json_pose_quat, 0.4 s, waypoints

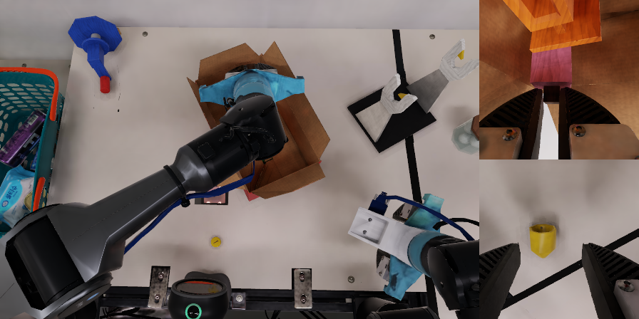R 146 -299 84, 20 -10 -97, 89 -39 22, 58. L 431 -43 158, 72 3 -69, -8 100 -4, 14. Camera 110 -32 700, 27 1 -96, 1 -100 -1
{"right": {"position": [0.146, -0.299, 0.084], "rotation": [0.098, 0.831, 0.545, 0.055], "gripper": 0.058}, "left": {"position": [0.431, -0.043, 0.158], "rotation": [0.392, -0.042, 0.919, -0.004], "gripper": 0.014}}

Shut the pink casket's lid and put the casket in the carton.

{"right": {"rotation": [0.099, 0.831, 0.545, 0.054]}, "left": {"position": [0.432, -0.048, 0.147], "rotation": [0.392, -0.044, 0.919, -0.009], "gripper": 0.025}}
